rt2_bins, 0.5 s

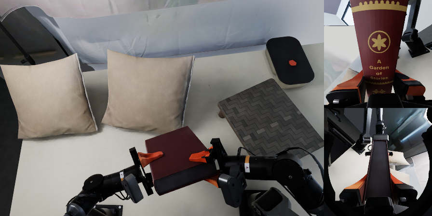R 109 -63 328, 19 85 -50, 71 23 66, 52. L 142 40 263, 31 -95 -3, -73 -21 -65, 51. Camera 3 6 965, 42 2 -91, -9 -99 -7

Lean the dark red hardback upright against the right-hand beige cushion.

0 129 127 124 126 133 126 226 127 127 110 125 126 128 0
